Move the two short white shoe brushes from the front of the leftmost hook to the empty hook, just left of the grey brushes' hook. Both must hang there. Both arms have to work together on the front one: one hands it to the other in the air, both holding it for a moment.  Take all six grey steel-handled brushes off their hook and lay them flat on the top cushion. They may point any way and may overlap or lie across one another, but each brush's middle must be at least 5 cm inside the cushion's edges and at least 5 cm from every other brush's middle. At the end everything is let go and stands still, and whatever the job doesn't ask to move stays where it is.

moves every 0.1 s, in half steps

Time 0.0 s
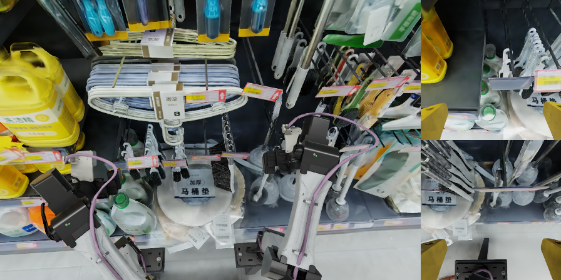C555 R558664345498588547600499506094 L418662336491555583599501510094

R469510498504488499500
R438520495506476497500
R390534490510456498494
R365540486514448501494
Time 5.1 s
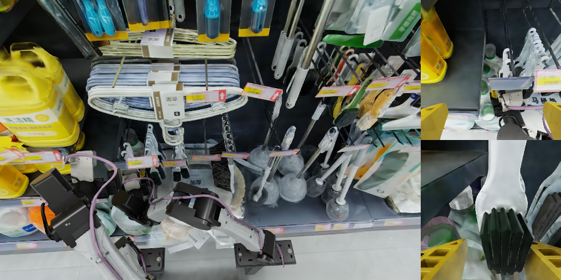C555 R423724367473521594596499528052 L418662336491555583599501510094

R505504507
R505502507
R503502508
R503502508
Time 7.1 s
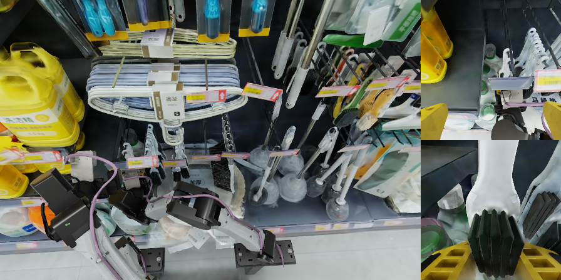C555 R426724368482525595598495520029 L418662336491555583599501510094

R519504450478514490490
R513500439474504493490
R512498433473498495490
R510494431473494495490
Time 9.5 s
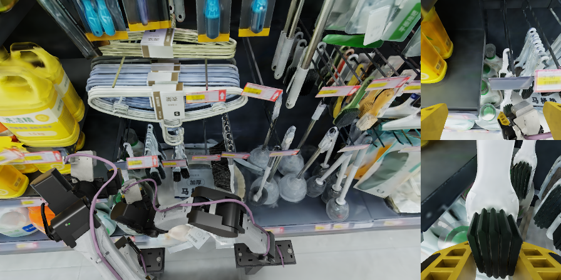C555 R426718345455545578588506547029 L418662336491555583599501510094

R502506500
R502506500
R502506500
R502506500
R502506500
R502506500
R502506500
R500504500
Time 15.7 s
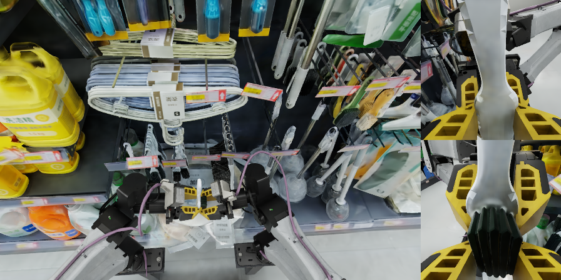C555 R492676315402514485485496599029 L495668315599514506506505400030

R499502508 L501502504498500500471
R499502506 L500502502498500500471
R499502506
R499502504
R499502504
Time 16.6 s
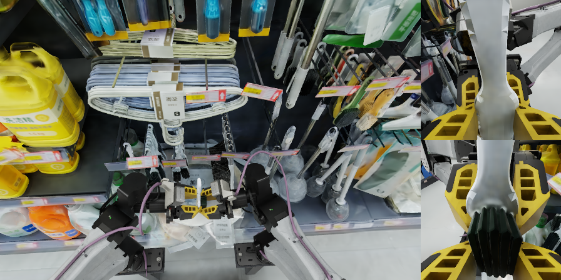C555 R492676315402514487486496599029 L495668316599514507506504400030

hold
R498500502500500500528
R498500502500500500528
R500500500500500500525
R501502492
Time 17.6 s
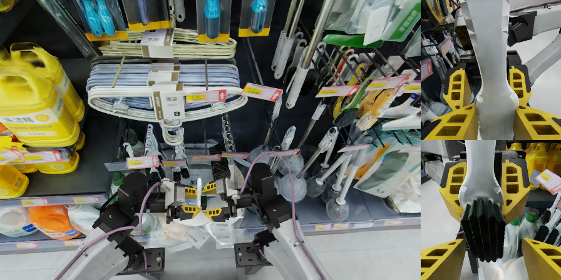C555 R497676318401516496496496600056 L495669315599514506506503400030

R561496535499548486500
R577496563504576475500
R596498588504602467500
R623492595504618465500
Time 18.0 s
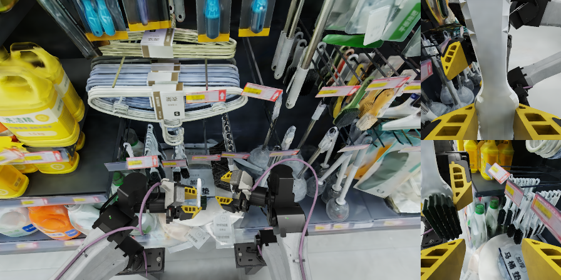C555 R509671329410523537536488593056 L495669315599514506506504400030

R640490588500624465500
R661490578492626469500 L509526527493484507490
R673492568489626472500 L516554554489468516490
R641492545492596481500 L528596584483450528490
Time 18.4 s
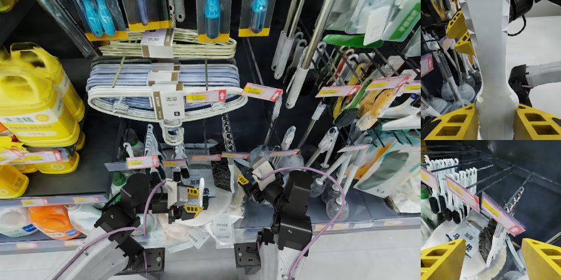C555 R532666342454532583581478554056 L497673317598519511511501401030

R598488527496564489500 L530626608480434534490
R553494513497534496500 L527638615485424539490
R528498507496516499500 L518632619495418542490
R513506506496508501500 L510620618507412539490
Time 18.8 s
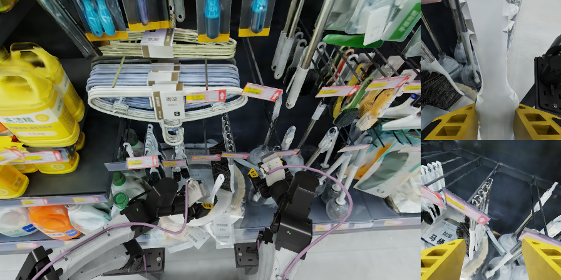C555 R541664344472534590589475537056 L503699329583546532538495408030

R509506504496506501500 L501610618517408538490
R507506503 L489594616527400527490
R507506503 L481570615535392516490
R504506501 L472544613542386496490
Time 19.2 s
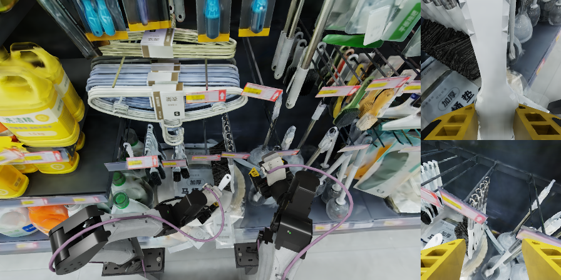C555 R541664344474534590590476536056 L503722340550561561569514429030

R502504502 L465526610547382481490
R500504502 L457486608558374449490
R500504502 L452450606569368422490
L473454584559400434490
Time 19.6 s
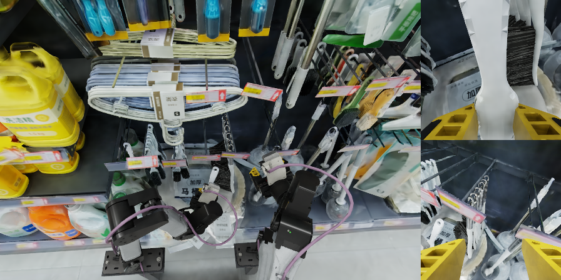C555 R542665344475535590591476535056 L498730353514543589596517477030

L490480557541436458490
L493488530524464477490
L490492514514478487490
L489486508511484492490
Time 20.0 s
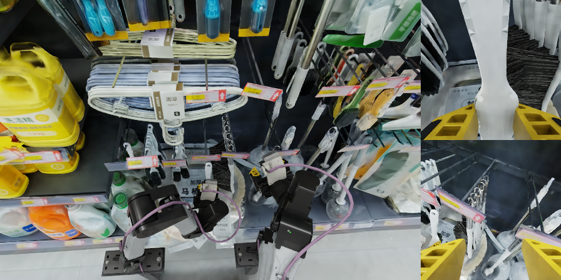C555 R542665344475535590591476535056 L498730358502532595600507495029

L493488507509488494490
L495490507508490497490
L495490505508492497490
L495494505506492499490
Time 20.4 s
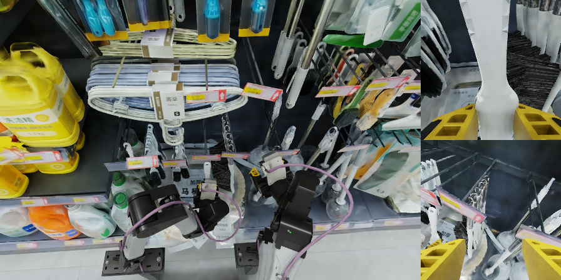C555 R542665344474535590591476535056 L498728358500529596600504499029

L494500501
hold
hold
hold
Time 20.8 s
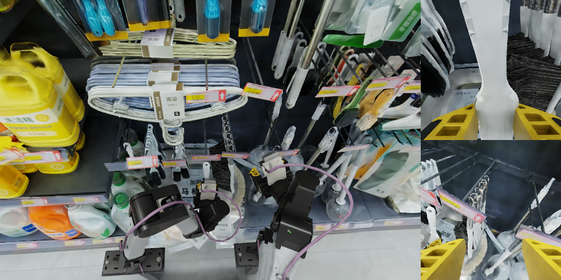C555 R542665344474535590591476535056 L497728358498528596600504501029

hold
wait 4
L496496489493502505490
L489490476486502511490
L493470473485504507490
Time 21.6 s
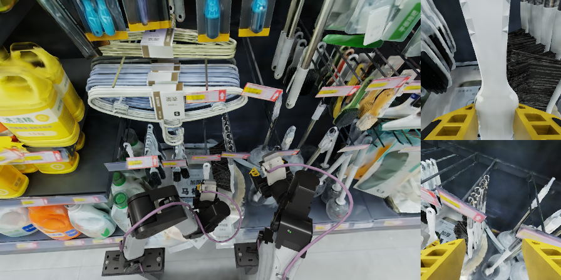C555 R542665344474535590591476535056 L496728357498530595600507500029

L498450476490504500490
L499452486490506502490
L496462491489508508490
L499456496493508505490
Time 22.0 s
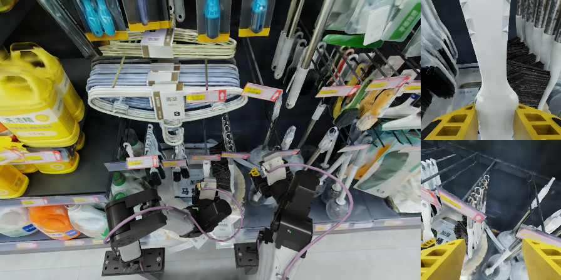C555 R542665344474535590591476535056 L497720355500533595600505498029

L504444501499506496490
L505456503499504496490
L503474504
L498490502
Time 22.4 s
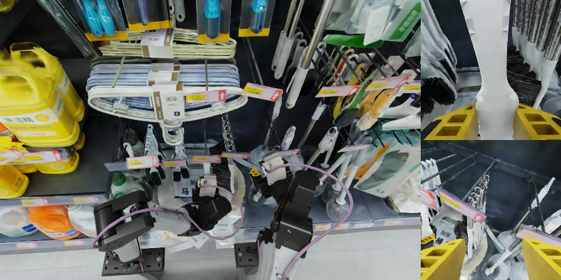C555 R542665344474535590591476535056 L498714355502532595600502497029

L498496500
L498494500
L498492502
L500492502
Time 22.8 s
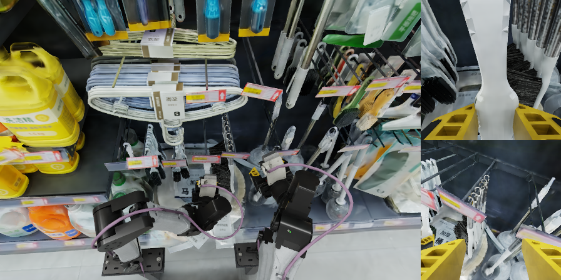C555 R542665344474535590591476535056 L498714354502533594600504496029

L500492502
L500496502
hold
hold
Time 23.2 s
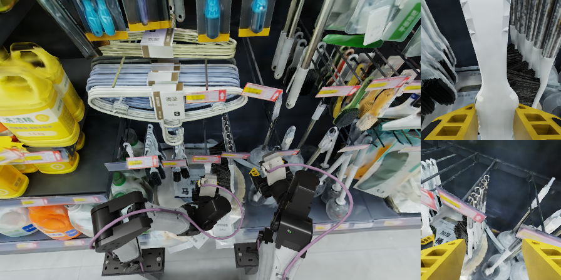C555 R542665344474535590591476535056 L498714354503534594600504495029

hold
L494498513502494498490
L488496525502490498490
L491498526502490498490
L494504521500492500490
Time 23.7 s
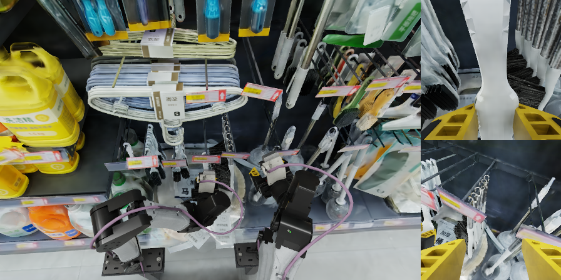C555 R542665344474535590591476535056 L497712358500533595600502499029

L499512514
L499520514499496504490
L495524517497494507490
L493528520497494507490
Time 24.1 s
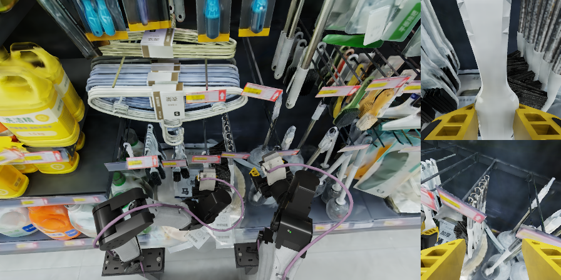C555 R542665344474535590591476535056 L497712360498532595600502501029

L493528520497494507490
L493528518497494507490
L495524519497494505490
L496520521498492502490
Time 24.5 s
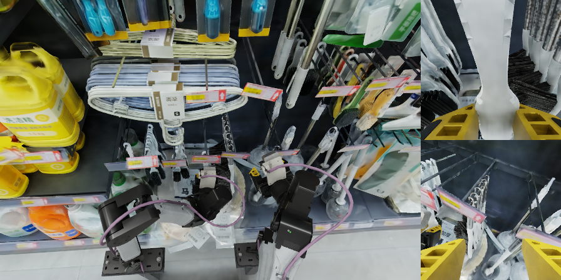C555 R542665344474535590591476535056 L496714362495533594600504504029

L499516516498494502490
L499516508
L498516502
L498514500
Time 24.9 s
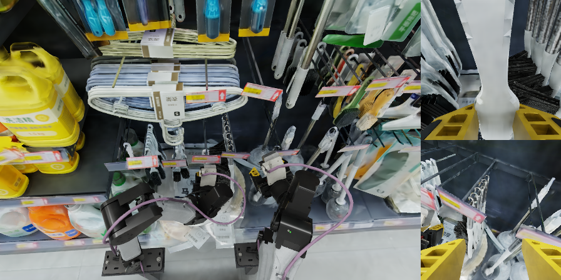C555 R542665344474535590591476535056 L496714364493533594600504505029

L498514500
L498514500
L498512500
L496508501
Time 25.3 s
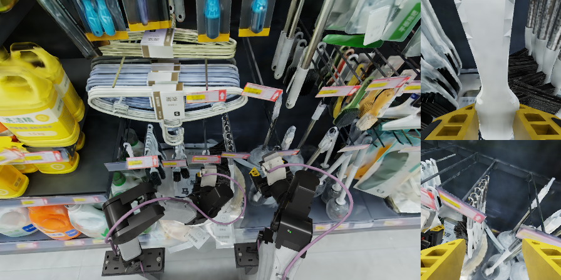C555 R542665344474535590591476535056 L496715364493534594600506505029

L498504500
L496502499
L496502499
L496502499
L496502499
L496502499
L498502498
L496502499
L496502499
L498502498
L500490524512498498490
L505476550523498494490
L504476566530496495490
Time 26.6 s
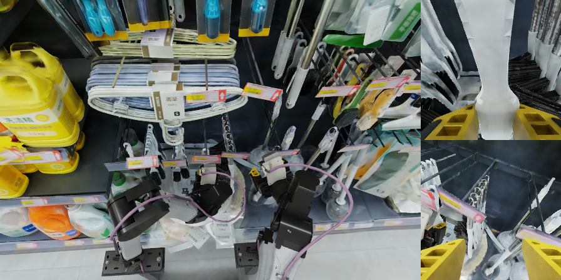C555 R542665344474535590591476535056 L496716368491530595600504508029

L505472570532498496490
L506470568532498496490
L503468571530496498490
L506470574530498498490
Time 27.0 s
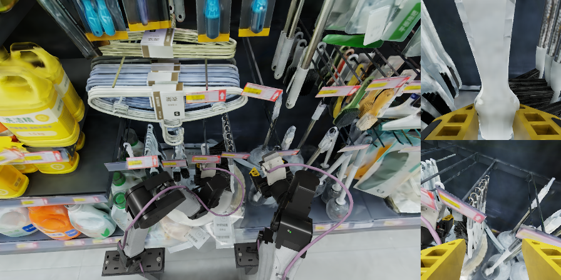C555 R542665344474535590591476535056 L495716379486518597599505513029

L508470574530500498490
L506486564520502498490
L502502555508502501490
L505504536
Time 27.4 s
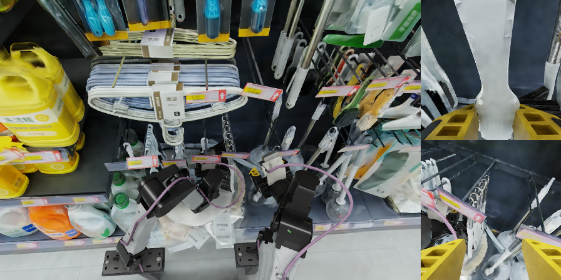C555 R542665344474535590591476535056 L494716388483510598599503516029

L506504521
L506502509
L505502507
L505502507
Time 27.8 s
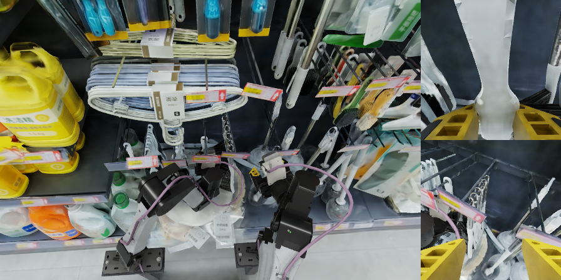C555 R542665344474535590591476535056 L494716389484510598599503516029

L505502507
L507502503
L506502501
L506502499
L504502499
L504502499
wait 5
L502502500498502500515
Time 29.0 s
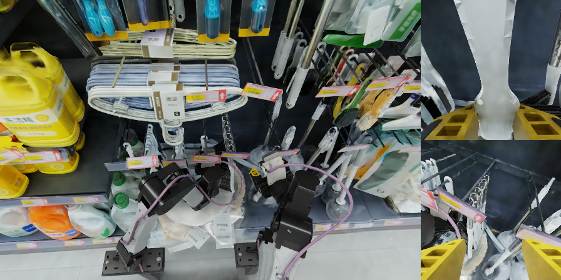C555 R542665344474535590591476535056 L494716390484509598599503516029

L502502500498502500515
L502502500498500500514
hold
L498492500
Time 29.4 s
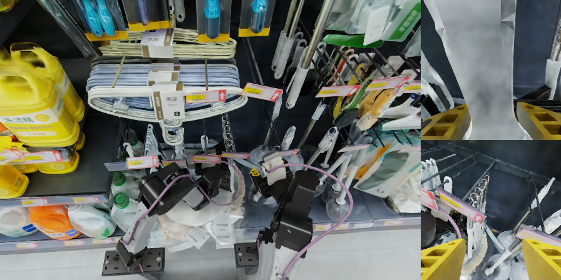C555 R542665344474535590591476535056 L494718390485511598599506514043

L500490500
L498488468505494495500
L496486436507492493500
L495488393505490495500
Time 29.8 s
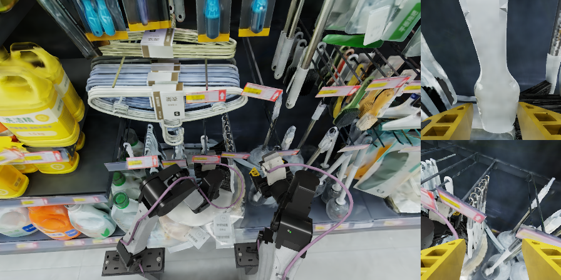C555 R542665344474535590591476535056 L494720385484512598599507515043

L498482368505490495500
L501438360509498492500
L497406360509506496500
L475374364512510488500
